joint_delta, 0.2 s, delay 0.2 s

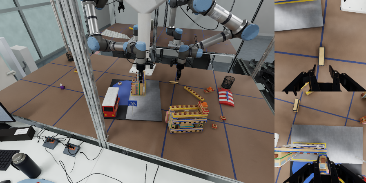R joints 30 -23 72 -97 110 -36, 472 105 158, 1 2 -100, 97 23 1, 31. L joints -12 -71 -126 -118 -98 2, 194 410 67, 0 0 -100, -100 -8 0, 54. Camera 1442 365 842, -75 -23 -62, -29 96 0

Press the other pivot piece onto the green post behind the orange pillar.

R500500498501500500474 L500500500500500500499
